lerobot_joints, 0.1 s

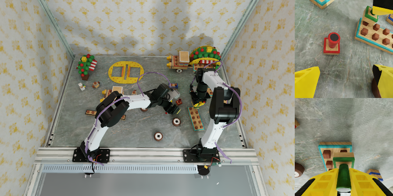R joints -1 109 79 -74 2 -9, 292 -313 66, -23 -4 -97, 15 -99 0, 15. L joints -49 127 84 -2 22 -5, 297 -173 44, 12 -74 -66, -85 -42 32, 82. Camera -165 3 954, 49 -1 -87, 0 -100 1
{"right_j1.pos": -1.0, "right_j2.pos": 108.6, "right_j3.pos": 79.0, "right_j4.pos": -73.7, "right_j5.pos": 2.4, "right_j6.pos": -8.8, "right_grip.pos": 17, "left_j1.pos": -48.6, "left_j2.pos": 127.2, "left_j3.pos": 84.3, "left_j4.pos": -2.4, "left_j5.pos": 21.6, "left_j6.pos": -5.2, "left_grip.pos": 88}

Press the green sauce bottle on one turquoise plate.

{"right_j1.pos": -1.0, "right_j2.pos": 109.2, "right_j3.pos": 79.0, "right_j4.pos": -73.7, "right_j5.pos": 2.4, "right_j6.pos": -9.1, "right_grip.pos": 0, "left_j1.pos": -48.6, "left_j2.pos": 127.2, "left_j3.pos": 84.3, "left_j4.pos": -2.4, "left_j5.pos": 21.6, "left_j6.pos": -5.2, "left_grip.pos": 89}
